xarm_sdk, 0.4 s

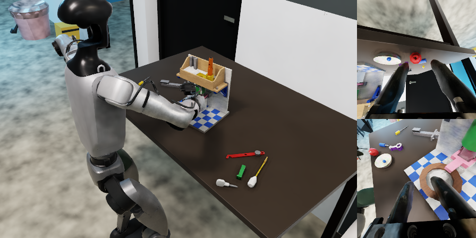R 328 -4 60, 22 74 -64, 96 -29 -1, 35. L 149 233 52, 58 29 -76, -40 91 5, 45. Camera -293 -829 783, 47 65 -60, 81 -58 0
right.set_servo_cartesian([327.7, -3.5, 59.6, -179.4, -50.4, 72.6])
right.set_gripper_position(416)
left.set_servo_cartesian([149.4, 233.0, 52.3, 176.5, 40.0, -158.5])
left.set_gripper_position(531)

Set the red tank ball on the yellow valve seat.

right.set_servo_cartesian([327.6, 0.5, 56.1, -179.6, -50.1, 73.2])
right.set_gripper_position(407)
left.set_servo_cartesian([149.4, 233.0, 52.1, 176.6, 40.1, -158.4])
left.set_gripper_position(535)
